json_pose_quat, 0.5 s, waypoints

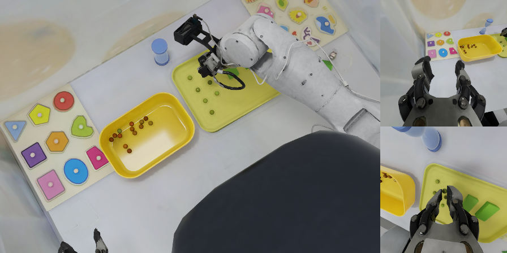R 460 -192 48, 28 31 -91, 28 -93 -23, 11. L 245 260 185, 92 -17 -34, -18 -98 0, 54. Camera 191 24 1025, 16 -10 -98, -55 -84 0
{"right": {"position": [0.460, -0.192, 0.048], "rotation": [0.138, -0.970, -0.119, -0.163], "gripper": 0.011}, "left": {"position": [0.245, 0.260, 0.185], "rotation": [0.053, 0.815, -0.075, 0.572], "gripper": 0.054}}

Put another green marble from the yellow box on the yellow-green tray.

{"right": {"position": [0.461, -0.200, 0.022], "rotation": [0.138, -0.971, -0.118, -0.158], "gripper": 0.021}, "left": {"gripper": 0.055}}
